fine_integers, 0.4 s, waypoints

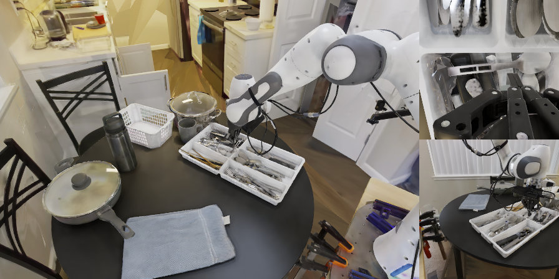R 682 -153 56, 8 2 -100, -9 100 1, 0. Camera 198 559 785, 51 -58 -63, -76 -65 -1
68237,-15285,5579,-1339,30590,275,0

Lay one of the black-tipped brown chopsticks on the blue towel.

70227,-1700,7316,4467,30668,-120,1700
